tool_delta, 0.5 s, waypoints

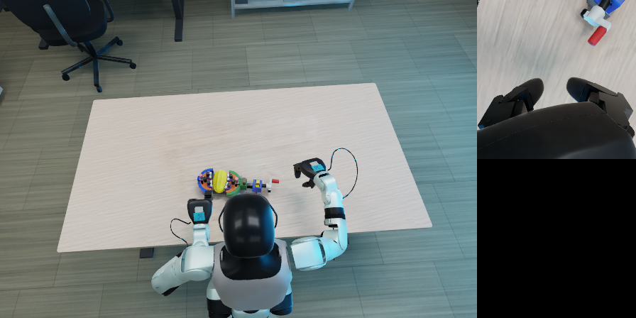R 223 978 430, -21 98 -7, -52 -5 85, 27, tips -11 64 126, -10 98 124, -47 42 56. L -132 984 352, 13 77 63, 16 -64 75, 0, tips 8 77 122, 8 84 125, 46 40 54. Camera 1105, -2 88 47, 100 2 0

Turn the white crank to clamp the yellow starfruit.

R489486463506484477505t500500500i500499500 L500500500500500500500t500500500i500501500m500500500
